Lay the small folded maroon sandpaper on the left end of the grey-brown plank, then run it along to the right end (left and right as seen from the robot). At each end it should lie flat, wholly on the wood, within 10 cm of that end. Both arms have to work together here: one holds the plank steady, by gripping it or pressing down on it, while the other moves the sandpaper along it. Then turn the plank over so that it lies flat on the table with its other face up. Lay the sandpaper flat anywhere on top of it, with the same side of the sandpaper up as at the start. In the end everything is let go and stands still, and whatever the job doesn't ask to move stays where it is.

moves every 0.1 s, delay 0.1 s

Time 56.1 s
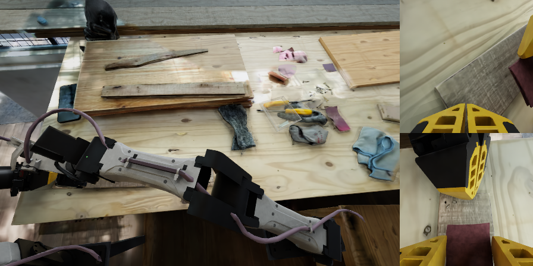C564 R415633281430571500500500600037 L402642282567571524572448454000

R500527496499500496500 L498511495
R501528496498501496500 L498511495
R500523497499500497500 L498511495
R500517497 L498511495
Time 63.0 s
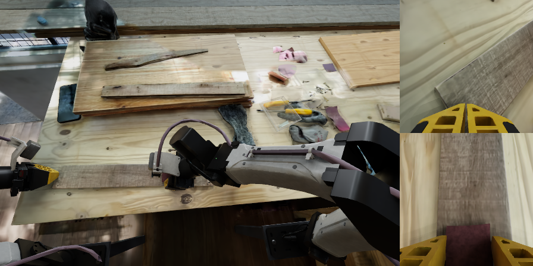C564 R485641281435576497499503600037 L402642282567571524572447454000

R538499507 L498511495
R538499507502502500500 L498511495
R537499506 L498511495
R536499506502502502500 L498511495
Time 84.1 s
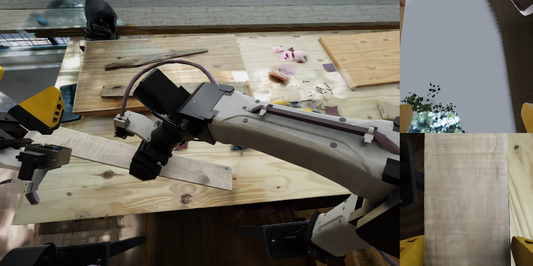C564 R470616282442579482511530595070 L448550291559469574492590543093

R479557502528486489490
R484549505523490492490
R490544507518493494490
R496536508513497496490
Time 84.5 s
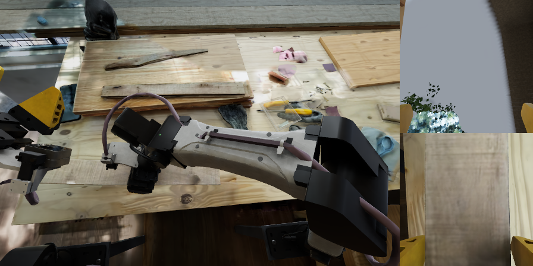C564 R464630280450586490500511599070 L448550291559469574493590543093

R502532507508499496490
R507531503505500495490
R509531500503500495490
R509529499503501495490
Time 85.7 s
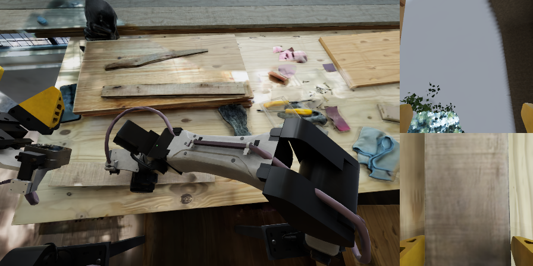C564 R463641282452587496498503600070 L448550291559469574493590543093

R504509499
R501503500
hold
hold
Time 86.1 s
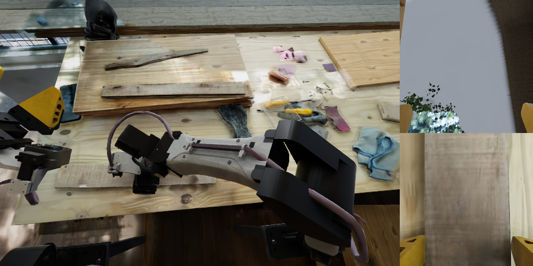C564 R463643282453588497498502600070 L448550291559469574493590543093

hold
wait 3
R501501500500500500525
R501501500500500500525
R501501500500500500517
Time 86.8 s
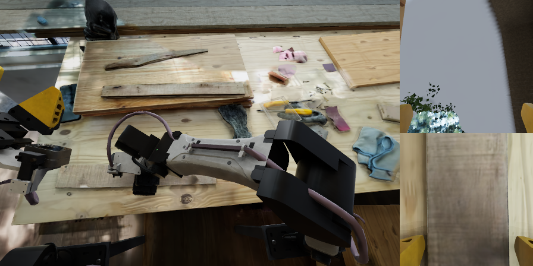C564 R464643282454589498498502600085 L448550291559469574493590543093

hold
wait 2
R500494500500500502500
R500488500
R500478500501500504500
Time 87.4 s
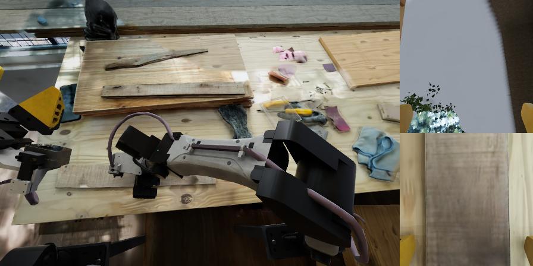C564 R464644282454589498498501600093 L448550291559469574493590543093

R501468500502500506500
R506457502503500508500
R508447506504501510500
R521453520504501509500
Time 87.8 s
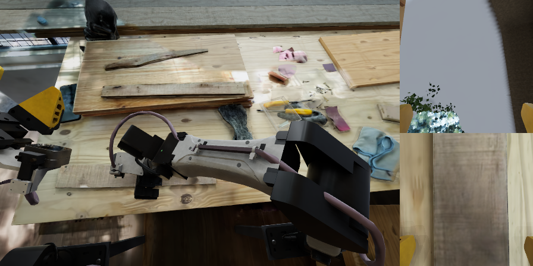C564 R466639281452587499498500600093 L448550291559469574493590543093

R533465531503501506500
R546480545502502503500
R552487548502501501500
R551489543502499500500
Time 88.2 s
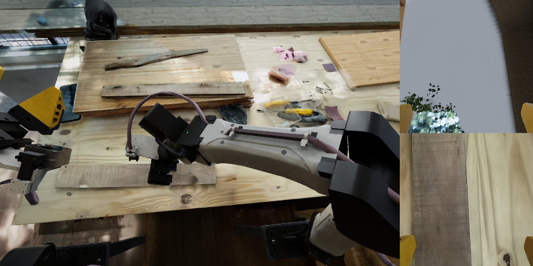C564 R477632292449586504503498600093 L448550291559469574493590543093

R546487539502497501500
R536487531502496502500
R530488526502496503500
R518492514502496503500
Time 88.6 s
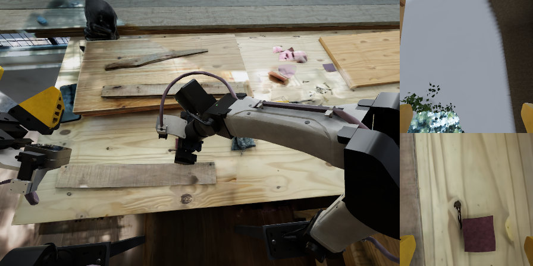C564 R493634306452587505506497600093 L448550291559469574493590543093

R509496506501496503500
R503495500501496503500
R500493500501497504500
R499492500501498504500
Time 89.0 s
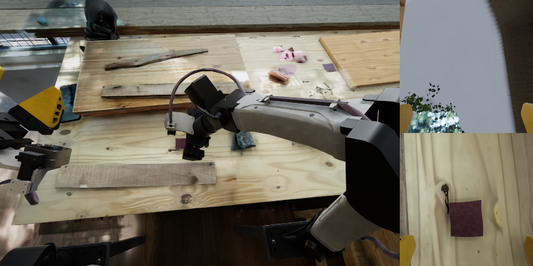C564 R497635308451587505503496600093 L448550291559469574493590543093

R499491500500499503500
R499490501500499503500
R499490501500499503500
R499490501501499503500
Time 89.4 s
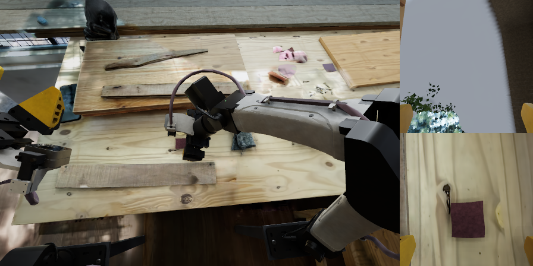C564 R496635308451587504503497600093 L448550291559469574493590543093

R499491502
R500492502
R500495501
R500498501
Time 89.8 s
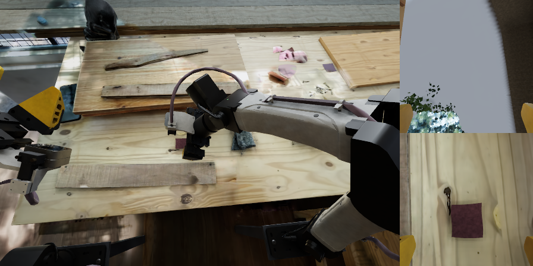C564 R496633308449586505502496600093 L448550291559469574493590543093

hold
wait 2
R497510500498500498495
R494520499497499497495
R492527499496499496492
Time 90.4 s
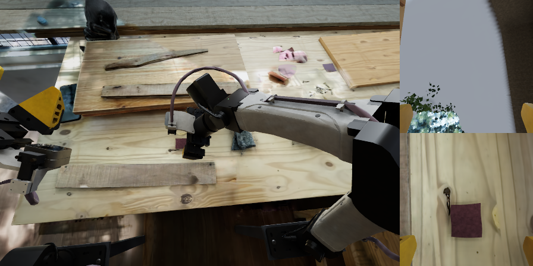C564 R496633308449586504502496600089 L448550291559469574493590543093

R491532500495499495492
R490528501496499496492
R488522501497498498492
R488518500498498498492
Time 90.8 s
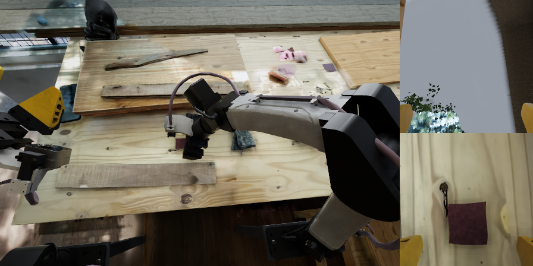C564 R496640309452588500502501600077 L448550291559469574493590543093

R488518499498498498492
R490515498498498499492
R491512498499498499492
R492510499499499499492
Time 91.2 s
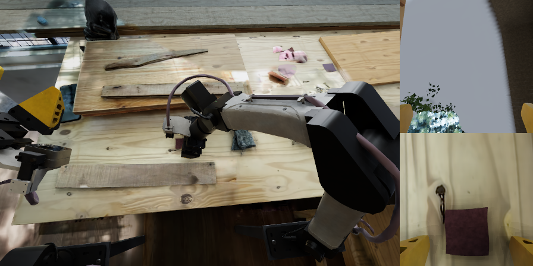C564 R495643309453588499501502600065 L448550291559469574493590543093

R492509499499499499492
R493509499499499499492
R493510498499499499492
R495509498499499499492
